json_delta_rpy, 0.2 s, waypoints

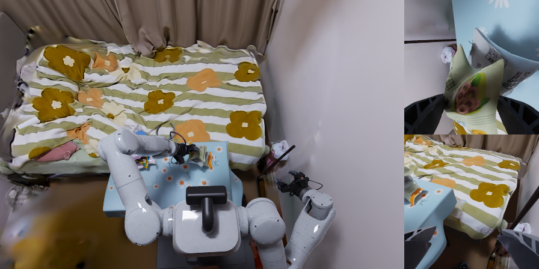R 250 -413 241, 75 31 -58, 37 -93 -2, 79. L 433 37 158, 22 -66 -72, 4 74 -67, 53. Camera -113 29 1383, 47 -3 -88, -3 -100 2

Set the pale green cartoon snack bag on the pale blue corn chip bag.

{"left": {"position": {"x": 1.4, "y": 0.2, "z": -3.8}, "rotation": {"roll": 0.0, "pitch": -0.2, "yaw": -0.2}, "grip": 0.64}}
